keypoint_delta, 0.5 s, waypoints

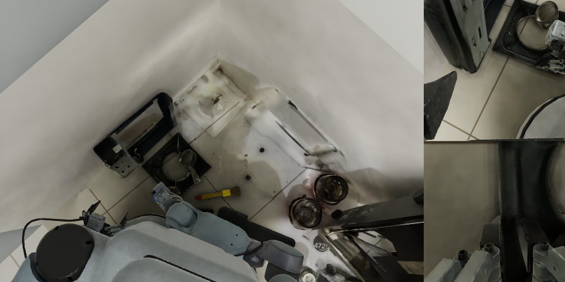R -197 1342 10, -31 90 32, 71 0 70, 15. L -329 1092 -49, 26 71 65, 93 0 -37, 101. Camera 1358, 0 99 16, 100 0 0

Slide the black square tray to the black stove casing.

R500499501489500492511500513 L500500500500501501500501500
